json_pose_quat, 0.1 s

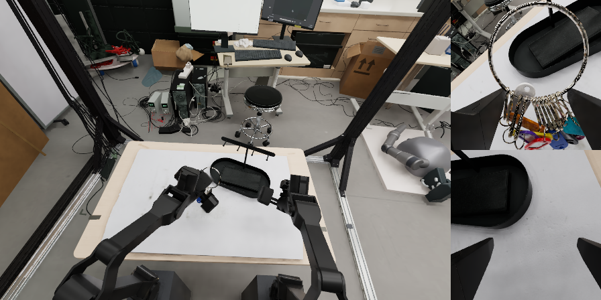R 305 -224 118, 56 11 -82, -23 -93 -28, 85. L 350 66 147, 73 -29 -62, -59 -72 -36, 61. Camera -66 -14 833, 66 0 -75, 4 -100 3
{"right": {"position": [0.305, -0.224, 0.118], "rotation": [0.103, -0.942, 0.152, -0.279], "gripper": 0.085}, "left": {"position": [0.350, 0.066, 0.147], "rotation": [0.024, -0.819, 0.373, -0.436], "gripper": 0.061}}

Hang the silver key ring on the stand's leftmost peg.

{"right": {"gripper": 0.086}, "left": {"position": [0.382, 0.054, 0.158], "rotation": [-0.005, -0.771, 0.300, -0.562], "gripper": 0.021}}
